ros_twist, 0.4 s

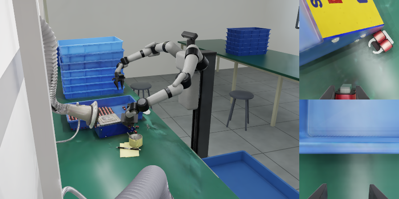R 419 -387 135, -2 42 -91, 100 4 0, 30. L 503 212 76, -11 -50 -86, -94 33 -7, 15. Camera 890 1714 818, -31 -89 -34, -94 33 0

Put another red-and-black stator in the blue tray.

right_twist: {linear: {x: -0.003, y: 0.004, z: 0.001}, angular: {x: 0.03, y: 0.01, z: 0.03}}
right_gripper: {position: 0.031}
left_twist: {linear: {x: -0.061, y: -0.185, z: 0.162}, angular: {x: 0.08, y: 0.04, z: 0.29}}
left_gripper: {position: 0.000}
